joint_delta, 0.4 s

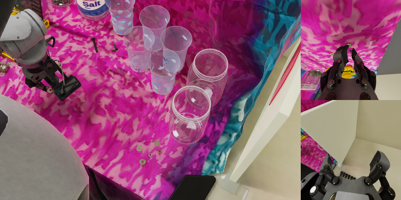R joints -95 -69 149 -119 -13 -47 74, 355 -443 350, 89 37 -27, 38 -92 0, 121. L joints 41 -37 -16 -101 59 -51 -58, 325 260 37, 0 0 -100, -97 23 0, 8. Camera 28 -253 971, 39 22 -89, 50 -87 0

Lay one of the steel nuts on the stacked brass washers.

L454501556503513507533492
